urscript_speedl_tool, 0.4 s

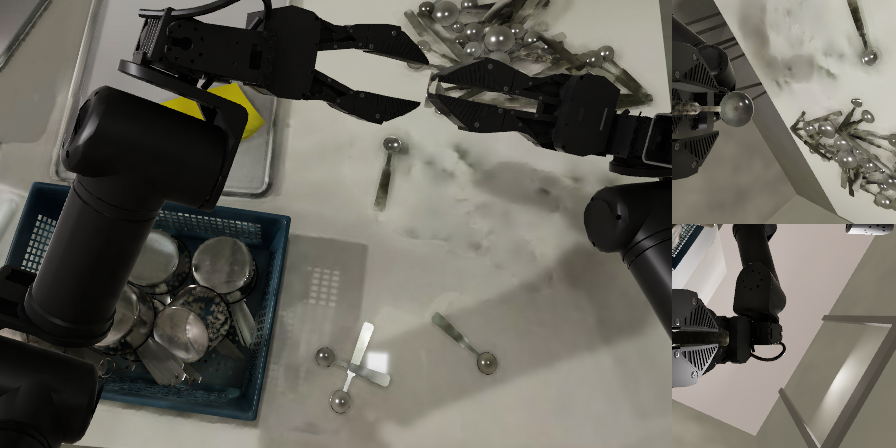R 108 502 312, -95 -30 2, 18 -51 84, 12. L 76 537 343, 88 46 8, 18 -50 85, 38. Camera 782, 0 95 33, 100 0 0

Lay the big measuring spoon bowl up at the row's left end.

speedl(in_tool([-0.003, 0.001, -0.001, 0.00, 0.00, 0.00]), a=5) # right
rq_move(255) # right
speedl(in_tool([-0.012, -0.004, 0.015, 0.00, 0.00, 0.00]), a=5) # left
rq_move(167) # left
